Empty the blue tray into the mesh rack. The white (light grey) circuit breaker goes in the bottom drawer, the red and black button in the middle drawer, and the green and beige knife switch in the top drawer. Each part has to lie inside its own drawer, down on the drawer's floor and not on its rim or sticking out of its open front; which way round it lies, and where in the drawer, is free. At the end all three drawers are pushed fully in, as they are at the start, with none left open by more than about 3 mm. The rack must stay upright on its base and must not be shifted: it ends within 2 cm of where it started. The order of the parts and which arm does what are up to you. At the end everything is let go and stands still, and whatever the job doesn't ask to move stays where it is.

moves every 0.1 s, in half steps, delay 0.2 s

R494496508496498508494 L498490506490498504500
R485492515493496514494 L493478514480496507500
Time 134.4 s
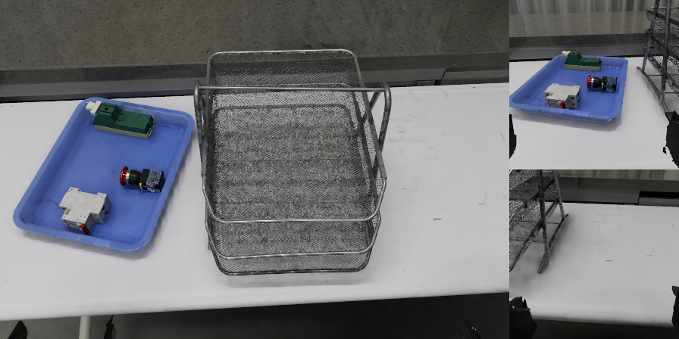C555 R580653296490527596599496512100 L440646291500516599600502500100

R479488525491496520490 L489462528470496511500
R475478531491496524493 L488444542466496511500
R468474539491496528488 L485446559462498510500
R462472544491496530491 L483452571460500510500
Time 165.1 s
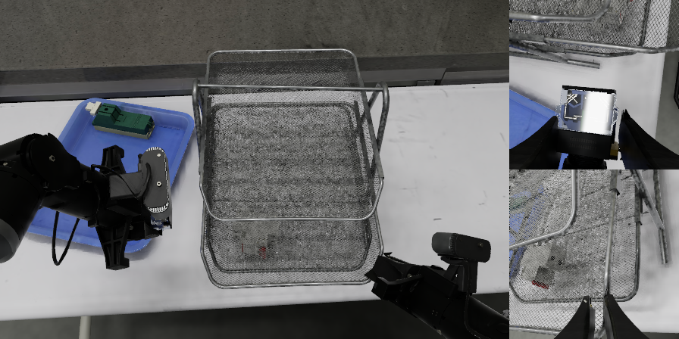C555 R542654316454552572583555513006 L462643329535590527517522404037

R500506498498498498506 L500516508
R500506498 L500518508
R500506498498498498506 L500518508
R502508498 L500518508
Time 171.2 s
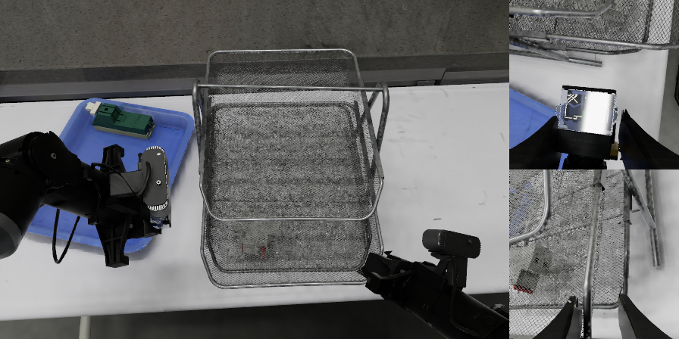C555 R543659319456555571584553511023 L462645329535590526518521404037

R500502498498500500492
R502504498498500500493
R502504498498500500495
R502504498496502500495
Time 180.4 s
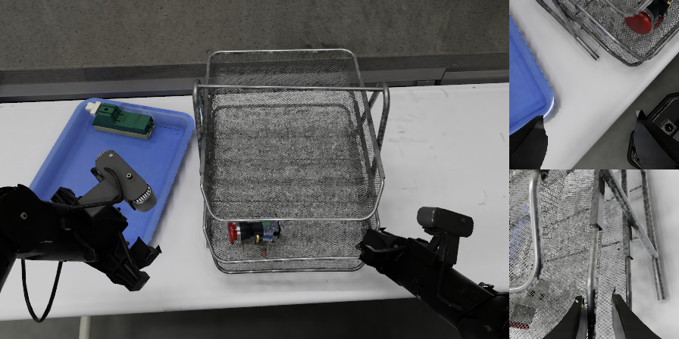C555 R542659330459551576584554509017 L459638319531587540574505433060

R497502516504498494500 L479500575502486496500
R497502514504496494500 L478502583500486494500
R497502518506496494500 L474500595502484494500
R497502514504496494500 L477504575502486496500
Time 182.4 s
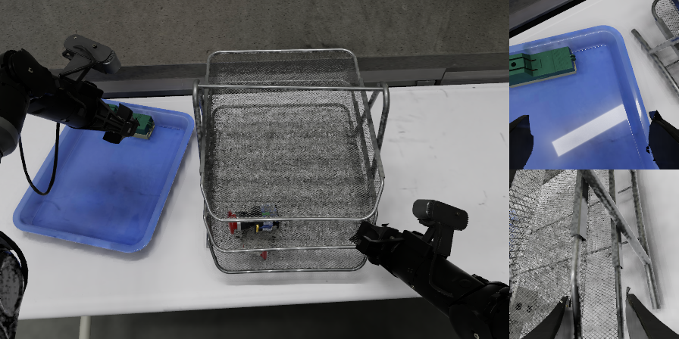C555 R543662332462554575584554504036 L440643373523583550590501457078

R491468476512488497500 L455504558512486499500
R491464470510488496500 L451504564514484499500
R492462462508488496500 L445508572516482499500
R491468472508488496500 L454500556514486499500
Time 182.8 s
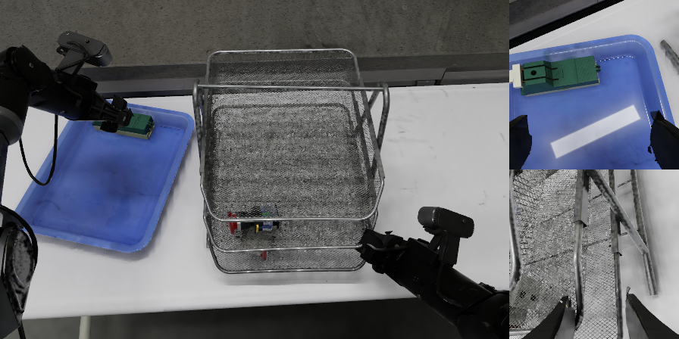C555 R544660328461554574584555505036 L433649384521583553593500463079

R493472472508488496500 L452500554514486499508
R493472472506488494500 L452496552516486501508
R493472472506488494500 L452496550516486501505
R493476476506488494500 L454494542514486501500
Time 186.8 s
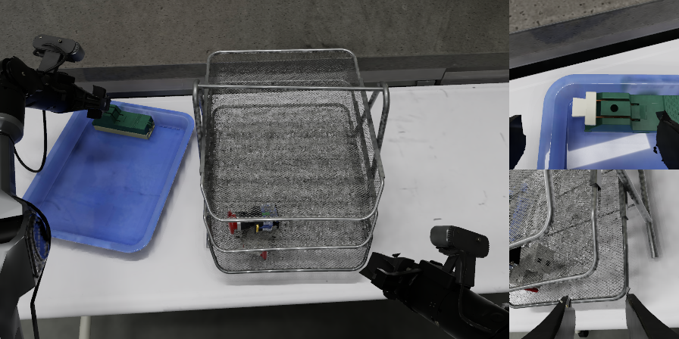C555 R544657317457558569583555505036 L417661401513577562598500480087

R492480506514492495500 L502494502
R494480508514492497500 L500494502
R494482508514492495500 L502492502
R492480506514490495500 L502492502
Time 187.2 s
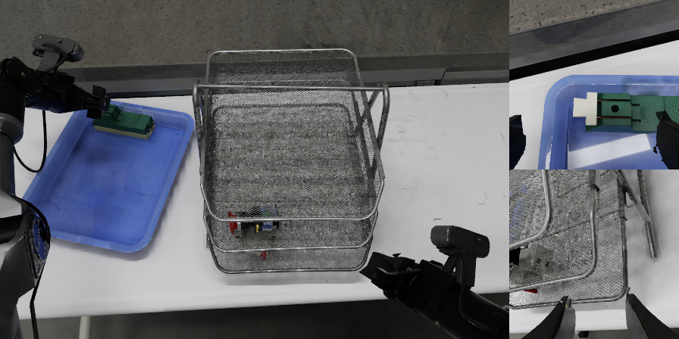C555 R544657318458558569583555505036 L416661401512577562598500480087

R492480506514492495500 L502492504
R492480506514492495500 L500492504
R492482506514492495500 L509514522504498500500
R494482508512492497500 L520536541506498500500
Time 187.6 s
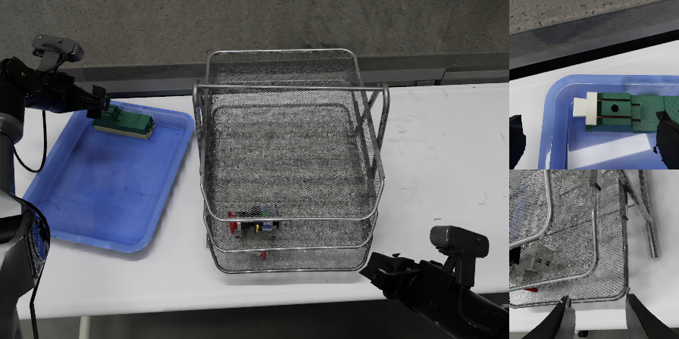C555 R544657318458558569584555505036 L416661401512577562598500480087

R494480508514492497500 L518538537506496498500
R492480506514490497500 L523552533
R494480508514492495500 L523552531
R494482508514492495500 L515548523
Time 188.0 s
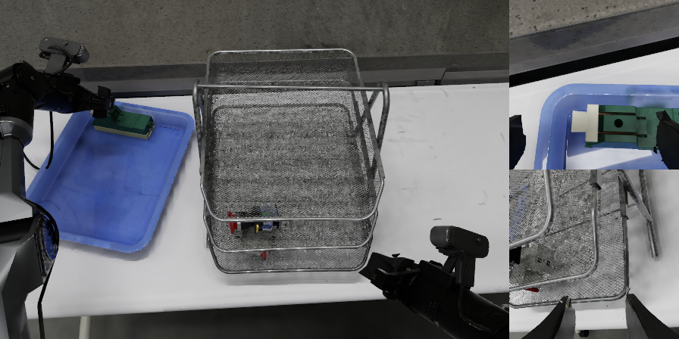C555 R544657317457558569583555505036 L418667405512576564598500481087

R494482508514492495500 L509546512500500502500
R494482508514492497500 L506542506498500502500
R494480508514492497500 L506542504
R494480508512494497500 L506542502498502500500
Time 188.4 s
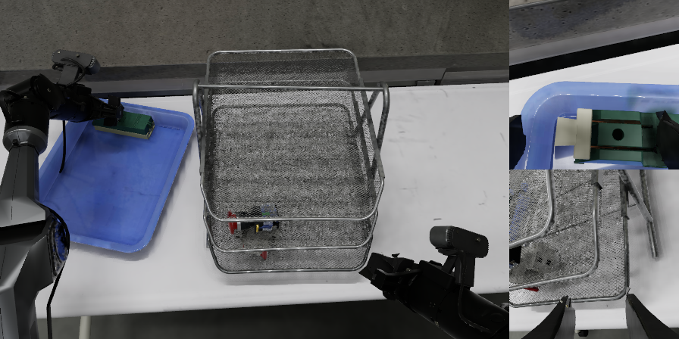C555 R544657317457558569583555506036 L419675407512577563598499482087

R496480508514494495500 L506544500
R496480508514494495500 L508542496494504502500
R494480508514492495500 L506542494494502502500
R492480508514492497500 L506540492492502502460
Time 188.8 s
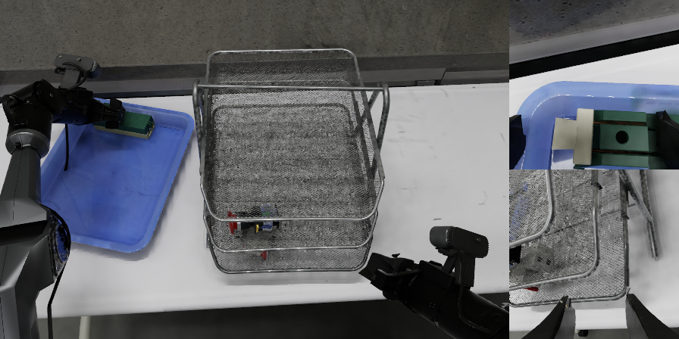C555 R544657317457558569583555505036 L419676408512575565598499482087

R492480506514492495500 L506542492492502502460
R492480506514492495500 L504542492492502502460
R492480506514490495500 L502542490492502502460
R492480508512492497500 L500542490492502502460
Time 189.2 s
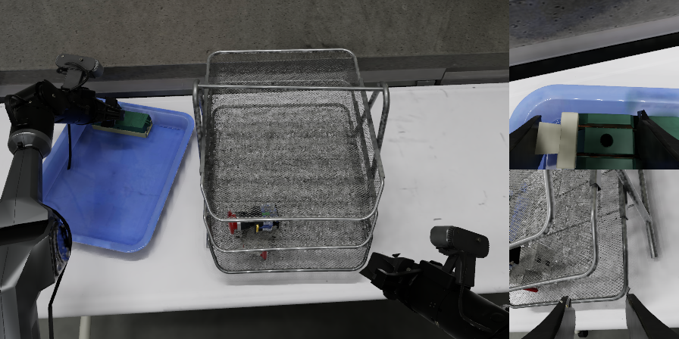C555 R544657318458558570584555505036 L420676408513575565598499482060

R492480508514492497500 L500540490492502502460
R492480506514492495500 L502542490490502502490
R492480508514492495500 L502542492490504504490
R492480508514492495500 L502542490490502502490
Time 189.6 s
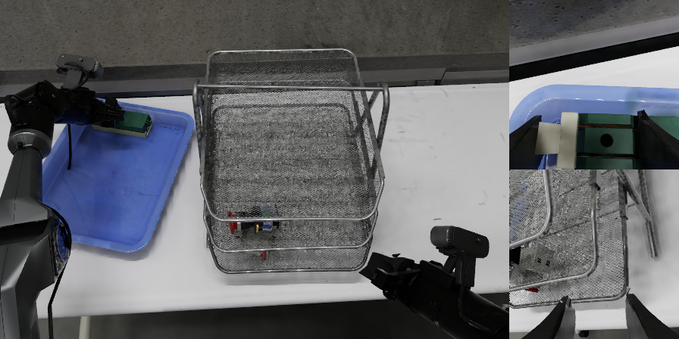C555 R544657317457558569583555505036 L420676408512575565598499482060

R494480508512492497500 L500540490490502502490
R492480506514490495500 L501508486492500502490
R492480506514490495500 L503474482494500504490
R492480508514492495500 L507434470496500504490
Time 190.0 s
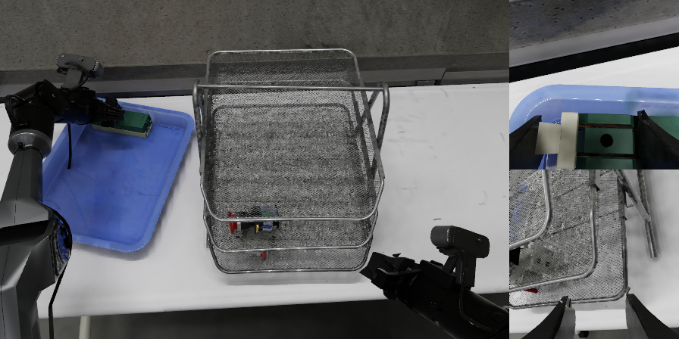C555 R544657317457558569583555505036 L420676408513575565598499482060

R494480508512492497500 L512396460500500504490
R494480508514492497500 L518382447
R494480508512492497500 L527380437508498500490
R494480508514492495500 L531400433508500500490
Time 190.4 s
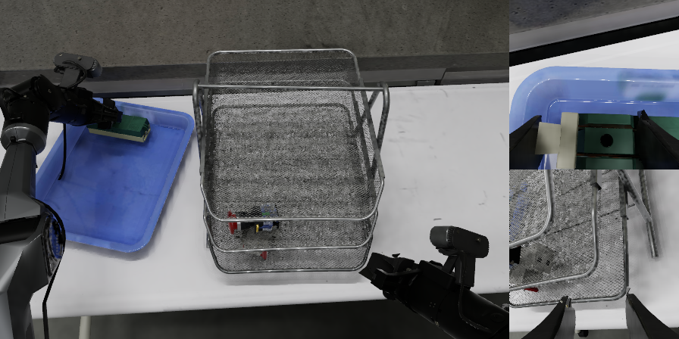C555 R544657317457558569583555505036 L420671402512579561598499481060

R494480508514492495500 L537420436508500500490
R494482508514494495500 L541432438506502500490
R494480508514494497500 L532452461506502500490
R494480508512492497500 L530452461506502500490
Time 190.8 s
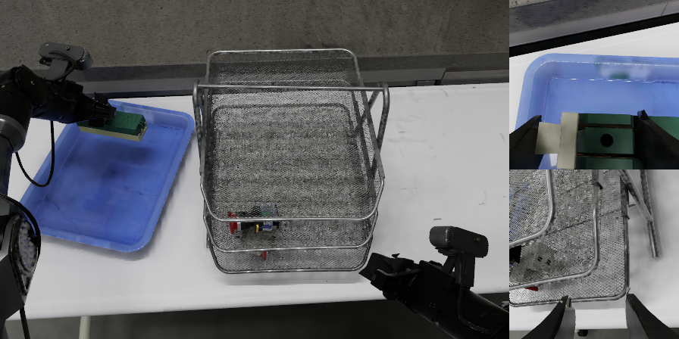C555 R544657317457558569584555506036 L424656388511579561598499482060

R494480508514492495500 L530452453
R492480506514490495500 L535450441
R494480508514492495500 L530458459
R492480508514492497500 L530458459504500500490
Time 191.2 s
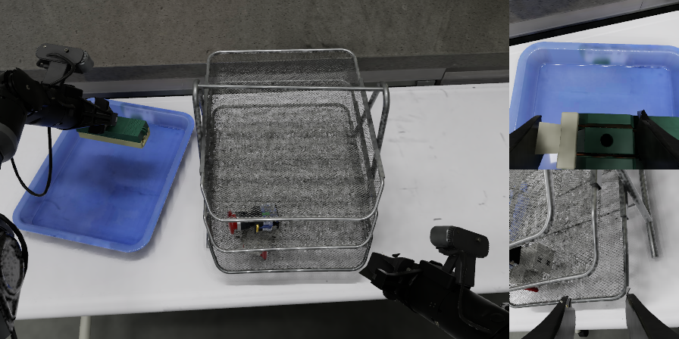C555 R544657317457558569583555505036 L428649379512579561598500481060

R492480508514492495500 L530460453
R494480508514492497500 L533458439500500498490
R494480508514492495500 L526470455
R492480508512492497500 L526474453
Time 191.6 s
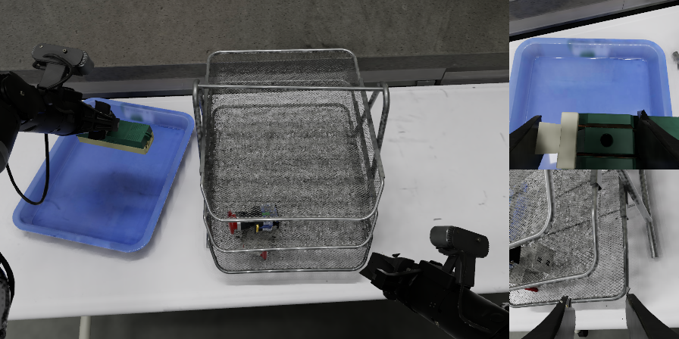C555 R544657317457558569583555505036 L432641371512578562598500481060

R494480508514492495500 L530476447
R494482508512492497500 L533474435494500500490
R494482508514492495500 L526482455
R494480508514492497500 L526482453
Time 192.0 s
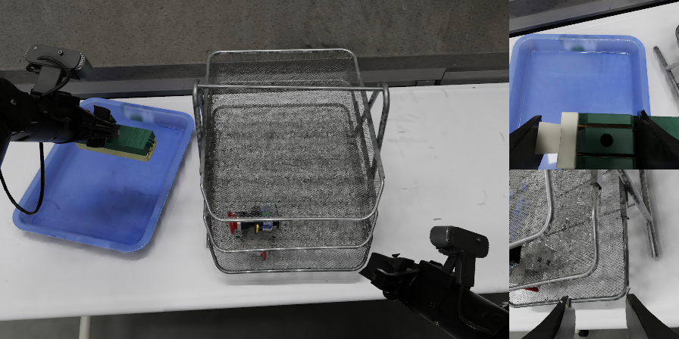C555 R544657317457558569583555505036 L436634361513577562598500480060

R494480508514492495500 L526484449
R494480508512494497500 L531480437494500500490
R494480508514494495500 L524490457494500500490
R494482508514494495500 L524490457492500500490
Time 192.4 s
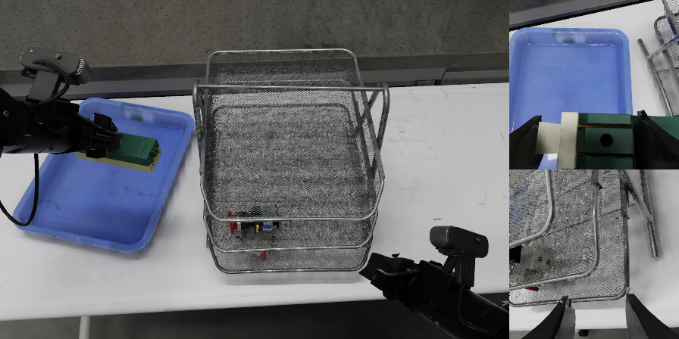C555 R544657317457558569583555506036 L440627351513577562598500480060

R494480508514492495500 L526490451492500500490
R492480508514492497500 L529486441490500500490
R492480506514492497500 L522494459492500500490
R492480506514490495500 L526494463492500500490
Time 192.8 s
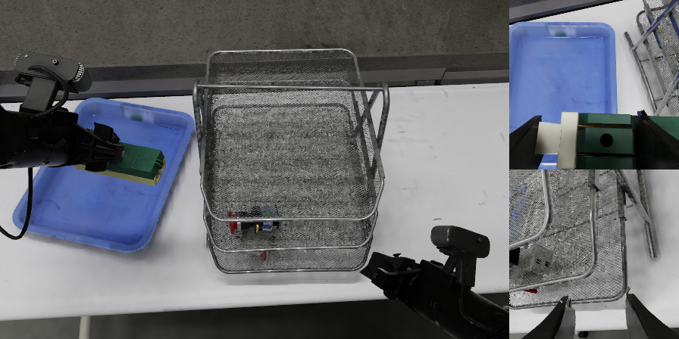C555 R544657318458558569583555505036 L444621342513577562598500479060

R492480506514490495500 L534494459492500500490
R492480506514492495500 L540490452490500500490
R492480508512492497500 L529500469490498500490
R492480508514492497500 L542512498490498500490
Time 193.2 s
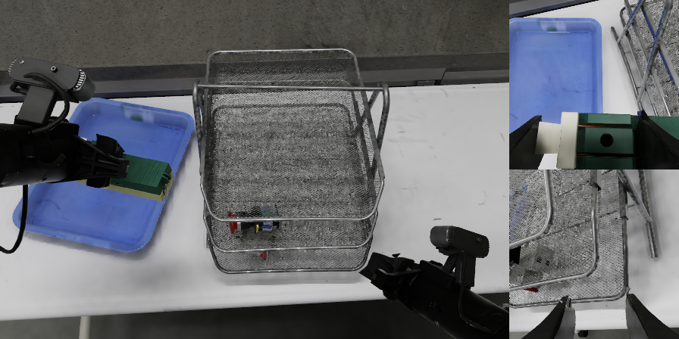C555 R544657317457558569584555506036 L450615332514577562598499478060

R492480506512492497500 L561518525492498502490
R492480508514492495500 L580518538494498502490
R494480508514492495500 L584522550494498502490
R494480508514492495500 L582528558494498502490
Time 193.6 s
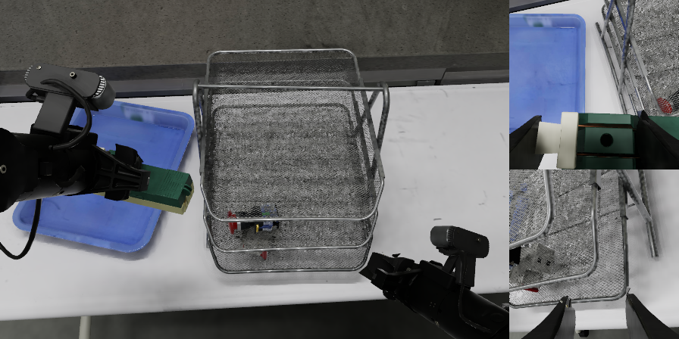C555 R544657317457558569583555505036 L459612329516578561597498477060

R492480506514492495500 L581530564494498504490
R492480506514492495500 L558528555496496504490
R492480508514492495500 L560526555498496504490
R494480508512492497500 L566526557500498506490
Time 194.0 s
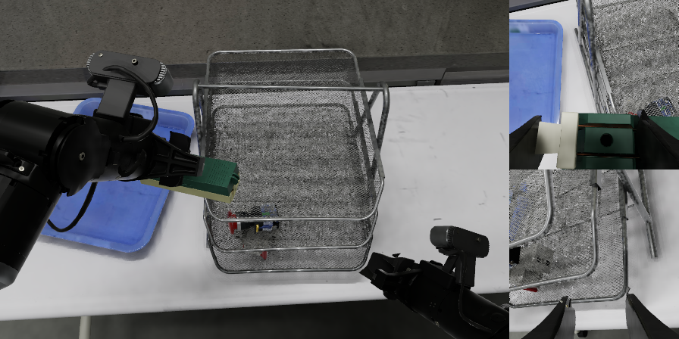C555 R544657318458558569584555505036 L472613334517579559597496477060

R492480508514492497500 L579524562
R490480506514490497500 L560526553500498506490
R492480506514490495500 L558526551500498506490
R492480508514492495500 L556524548500498506490
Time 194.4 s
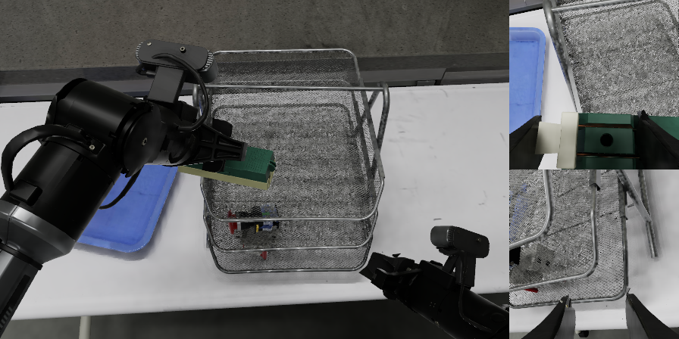C555 R544657317457558569583555505036 L483614339518579558597495477060

R494480508514492495500 L558522549502498506490
R494480508514492495500 L552522542502498508490
R494480508512492497500 L540520538502498508490
R492480508514492497500 L533518533502498508490
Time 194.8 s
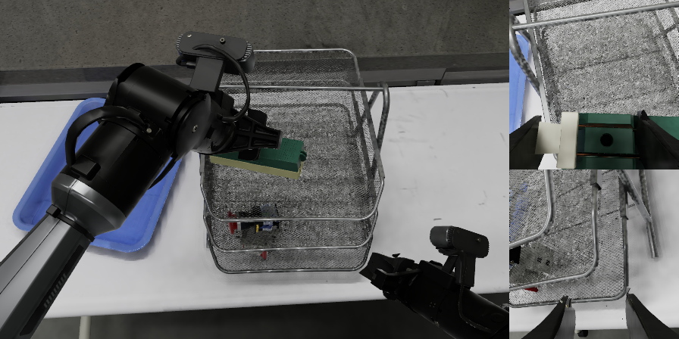C555 R544657317457558569583555505036 L491616343518580558597495477060

R494480508514492497500 L525516531502498508490
R494480508514492495500 L521514529504498508490
R494480508514492495500 L519514527504498508490
R494480508514492495500 L517514527504498508490
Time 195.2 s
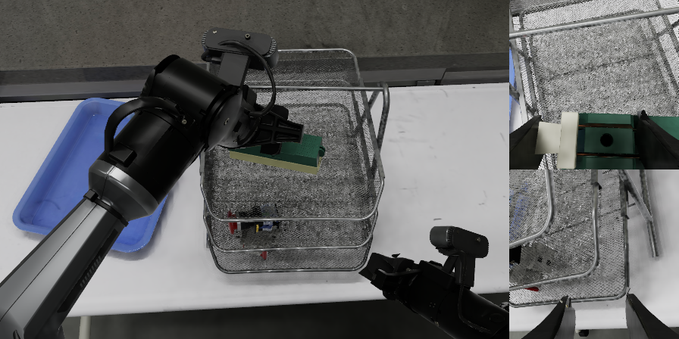C555 R544657317457558569583555505036 L496617346518580557597495477060

R494480508514494495500 L517512527504498508490
R494480508512494497500 L517512525504498506490
R494482508512492497500 L513512523504498506490
R492480508514492495500 L507512520504498508490
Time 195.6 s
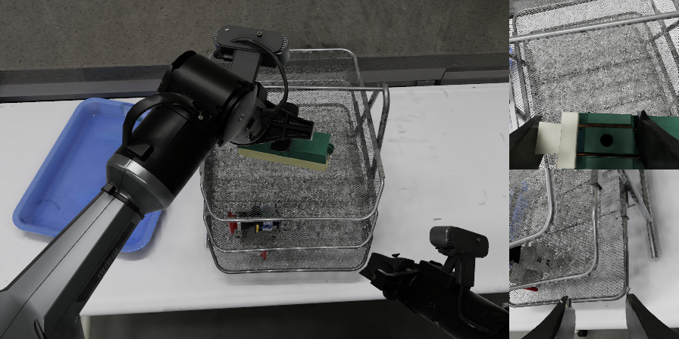C555 R544657318458558569583555505036 L499617347518580557597495477060

R492480506514490495500 L503512518504498508490
R494480508514492495500 L501510518504498508490
R492480508514492497500 L499510518504498508490
R492480508514492495500 L499510518506496508490
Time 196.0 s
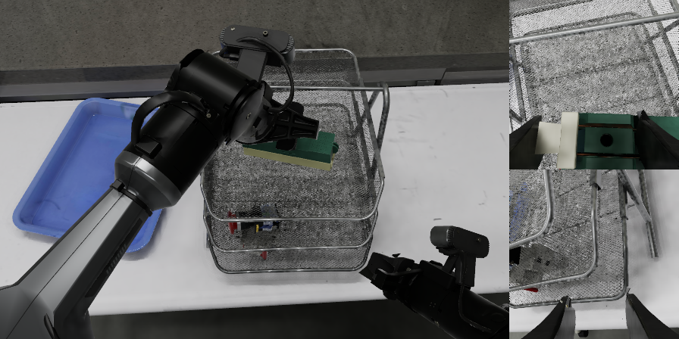C555 R544657317457558569583555505036 L500617348518580557597495477060

R494480508514492495500 L499510518506498508490
R494480508514492495500 L499510518504498506490
R492480506512492497500 L499510518504498506490
R492480506512492497500 L499510518504498508490
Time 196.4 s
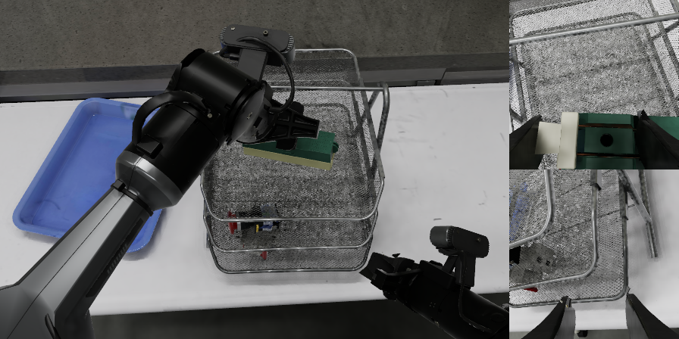C555 R544657317457558569583555505036 L500617348518580557597495477060

R492482508512492497500 L499510518504498508490
R492482508514492495500 L499510518504498506490
R494480508514492495500 L499510518506498506490
R494480508514492495500 L499512518506498506490
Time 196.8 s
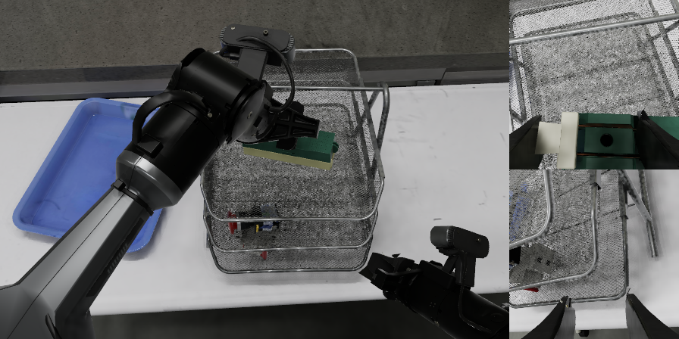C555 R544657317457558569583555505036 L500617348518580557597495477060

R492480508514492495500 L499512518504498506490
R492480508514492495500 L501510518506498506490
R492480508514492495500 L501508518506498506490
R492480508512492497500 L501508518506498506490
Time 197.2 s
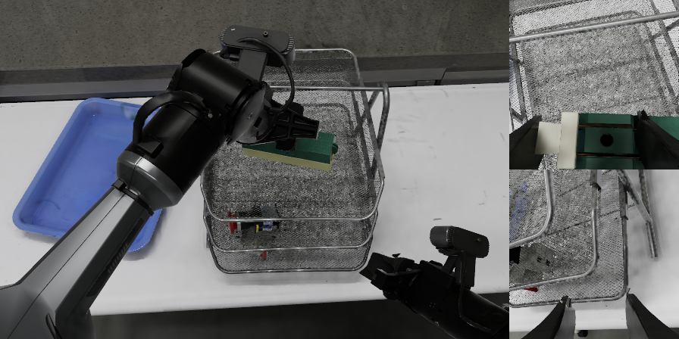C555 R544657317457558569584555505036 L500618348517581556597495477060

R492480508514492497500 L501508518506498506490
R492480506514492497500 L501508518506498506490
R492480506514492495500 L501508518506498506490
R492480508514490495500 L501508518506498506490
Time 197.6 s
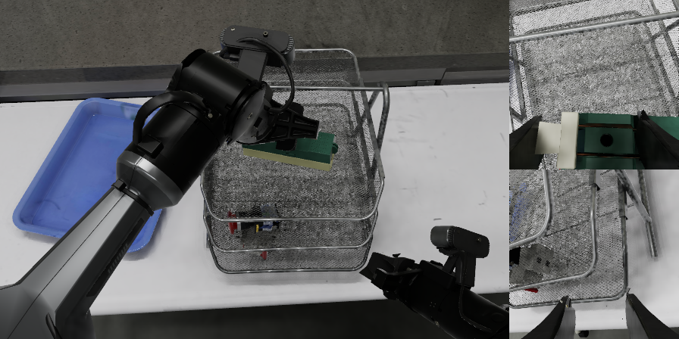C555 R544657317457558569583555505036 L500618348517581556597495477060

R492480508514492495500 L501506516506500506490
R492480506514492497500 L501502512
R492480508514492495500 L502498508
R492480508514492495500 L502496506
